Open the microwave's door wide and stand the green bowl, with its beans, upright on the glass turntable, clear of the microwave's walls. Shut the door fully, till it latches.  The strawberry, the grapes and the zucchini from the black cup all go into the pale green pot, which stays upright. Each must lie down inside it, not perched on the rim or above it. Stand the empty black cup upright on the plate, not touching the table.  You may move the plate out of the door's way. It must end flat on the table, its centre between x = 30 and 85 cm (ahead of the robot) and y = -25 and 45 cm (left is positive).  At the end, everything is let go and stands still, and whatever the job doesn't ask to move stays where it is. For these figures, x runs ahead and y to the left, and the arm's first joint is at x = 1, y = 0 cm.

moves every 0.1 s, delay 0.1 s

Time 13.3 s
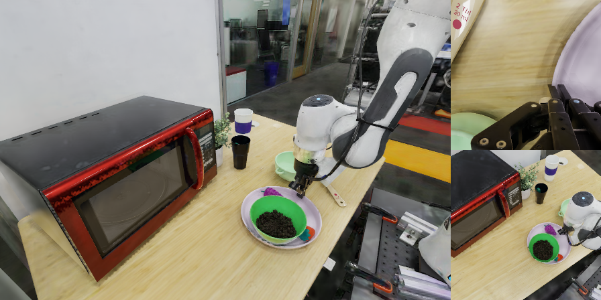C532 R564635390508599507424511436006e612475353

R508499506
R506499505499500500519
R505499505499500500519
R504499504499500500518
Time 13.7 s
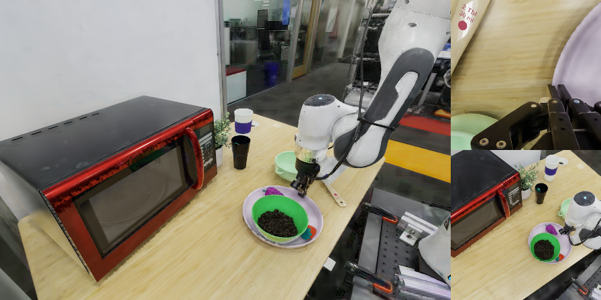C532 R566635391508599507424511436015e613474353

R503499503500500500509
hold
R499499499
R498499499
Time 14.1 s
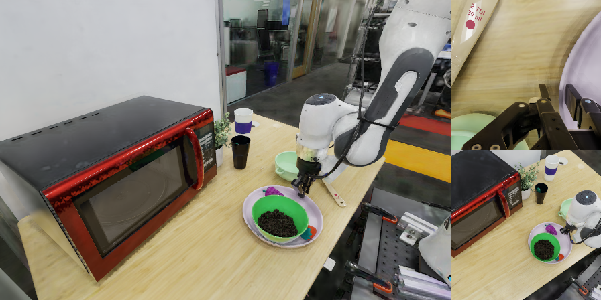C532 R567634392508599507424511435025e614474353

R498500499
R499500498
R499500498
R499500498
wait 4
R499488500
R499476500
R500456500500500500506
R504440500500500499506
R500429500501499500513
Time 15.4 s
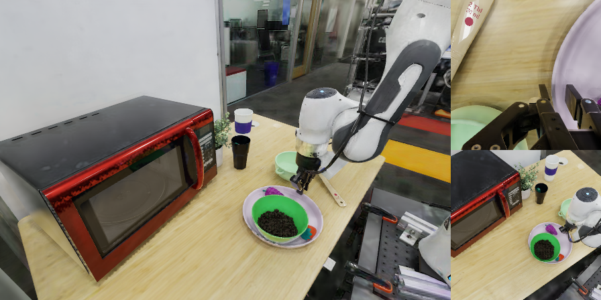C532 R565629391507600507424510436028e618472348

R496424498503499502508
R483439495506498505510
R473457491508497508500
R466473489508497509500
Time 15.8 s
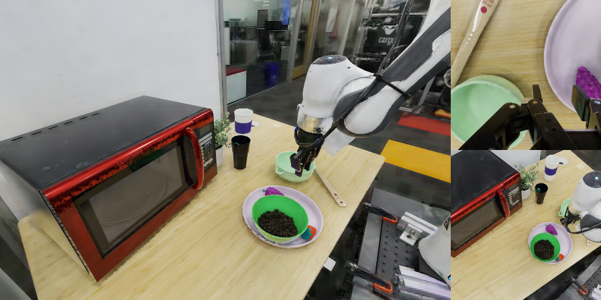C532 R560609392503599511424509435041e630467335

R460488489508499510500
R454495491510500511500
R452500493511499511500
R451503495511499512505
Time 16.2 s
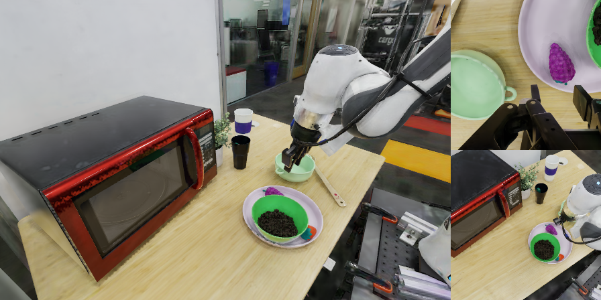C532 R547602387490597522425508434042e632467331

R449506497510499512505
R448507498509499512500
R444506499509499512500
R440505499508499513500
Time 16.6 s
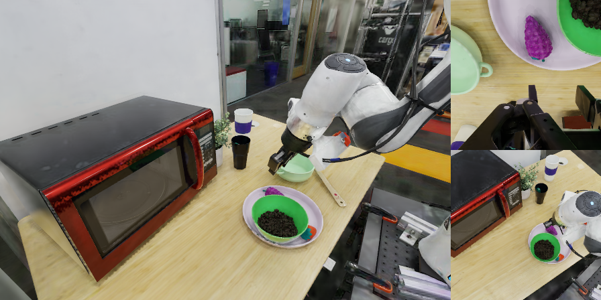C532 R535602384479592534427508433047e628467332

R438505499507499514500
R436505498507499514500
R436506498507499514500
R436506500508500514500
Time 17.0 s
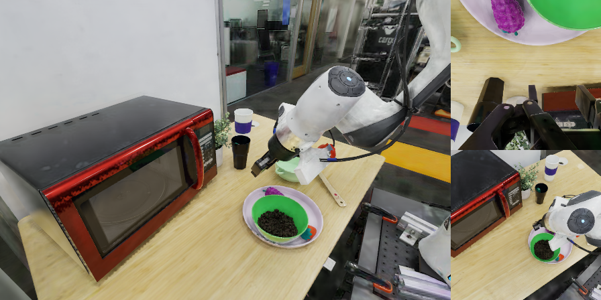C532 R521601381466584542428505431047e621469338

R435505499509500514506
R434505498509500514506
R438505498509499513505
R449506499506500510500
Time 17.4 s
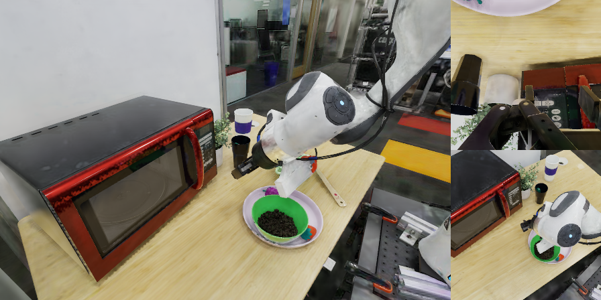C532 R508600379457576548428504430053e614471343

R456507501505500509500
R461506502504500508500
R465506502504500508500
R468506502503500507500
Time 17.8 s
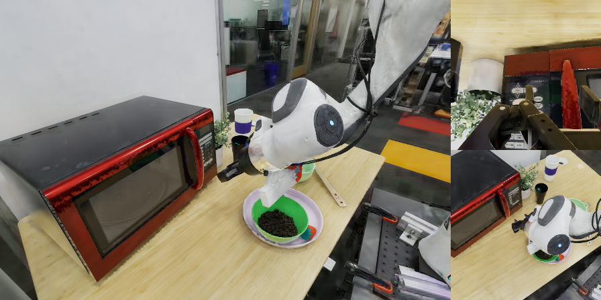C532 R498600378451569552429502430053e609474346

R472506502503500506500
R474506502502500506500
R476506502502500505500
R478506502502500505500
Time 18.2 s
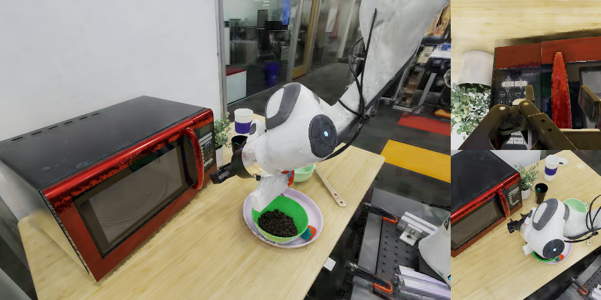C532 R493600377447565555429502430053e606476347

R478506502502500505500
R479507503502500505500
R482507503501500504500
R485507503500500503500
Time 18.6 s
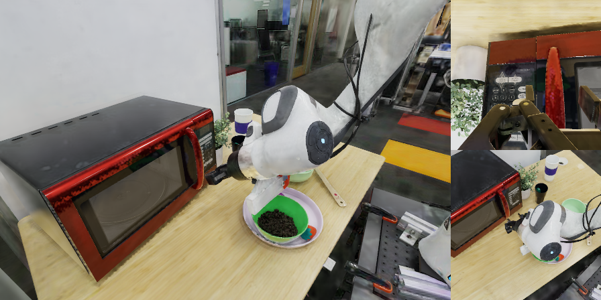C532 R490600377446563556429502429053e604477348

R487507504
R488506504
R489506504
R489506504
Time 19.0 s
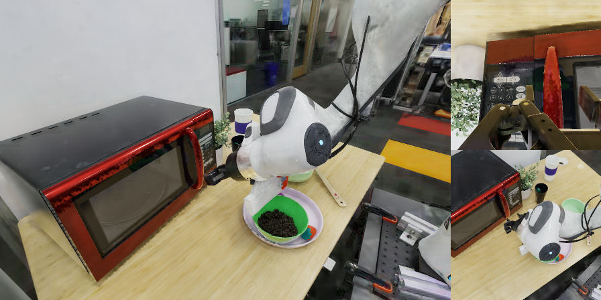C532 R489600377445562556429501429053e603477348

R491506503
R493506502
R496504501
R498501501
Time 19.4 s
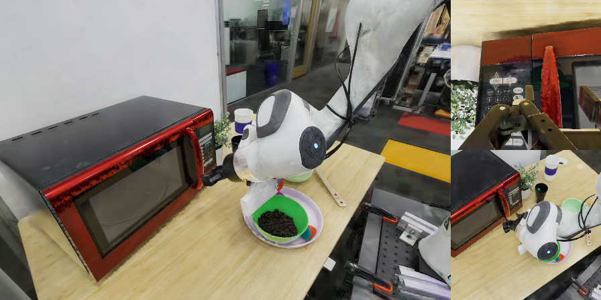C532 R487602377444562556429500429053e602479350

hold
R501497500
R502497500
R502498500
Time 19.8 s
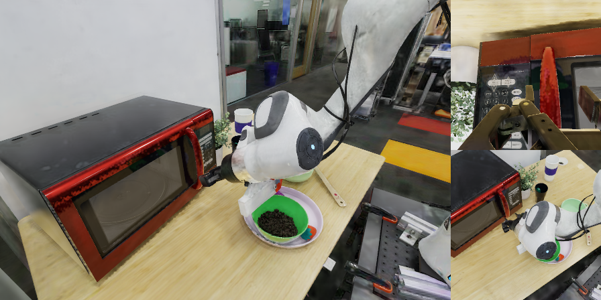C532 R486602378444562555429500429053e600480351

R503498500
R503498500
R503498500
R503498500
R503498500
R496505506
R490512512
R483521519
R475531525
R473535525
R473535522
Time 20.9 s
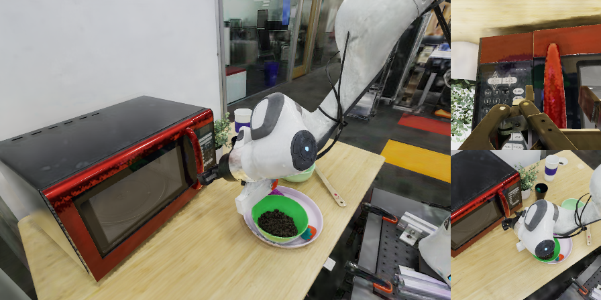C532 R483604382444560557430501429053e598482353

R479528515498500499493
R485520509498500499493
R490514505499500499494
R493510504
